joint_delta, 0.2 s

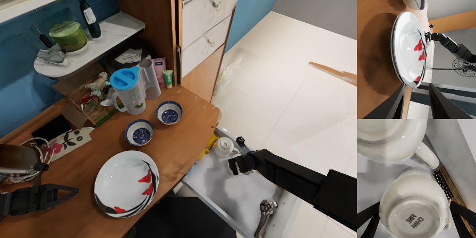R joints -14 33 61 -70 -50 -16 41, 409 -246 -92, 14 6 -99, 31 -95 -2, 98. L joints -17 -61 -40 63 118 -64 -43, 270 369 101, 25 -90 -36, -9 -39 92, 35. Torso joints 0. Base. Camera 218 26 646, 50 2 -86, 1 -100 -2

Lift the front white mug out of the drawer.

R499500497501495514493459 L493500513537453533550505 B500500500
